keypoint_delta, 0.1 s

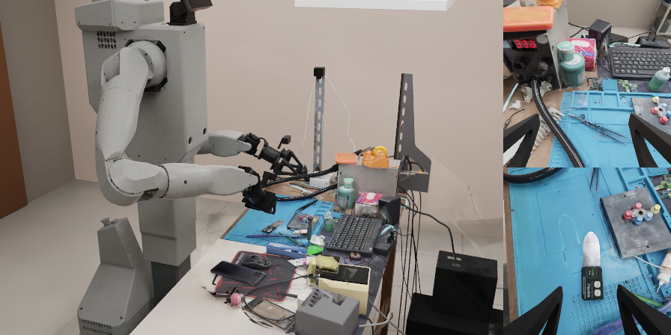R 52 807 1777, 34 76 56, 82 5 -57, 55. L 177 748 2026, 86 39 -31, -34 -2 -94, 89. Camera 894, 0 34 94, 100 0 0

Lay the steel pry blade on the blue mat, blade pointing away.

R500504500494499503502501498 L499502500
